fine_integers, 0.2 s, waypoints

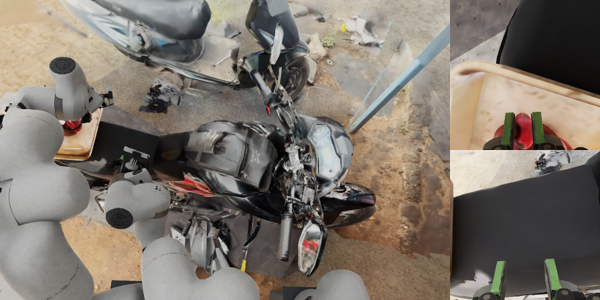R 479 368 933, 72 27 -64, -11 -86 -49, 38. L 668 557 934, 8 25 -96, -95 -29 -15, 19. Camera 111 -21 1910, 40 3 -92, 3 -100 -2
47909,36764,93316,-24760,4187,-10143,3819,66769,55695,93412,-23347,16988,1263,1883

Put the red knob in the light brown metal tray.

47800,36702,93317,-24771,4193,-10109,3786,67629,56967,89911,-23174,16804,1195,40
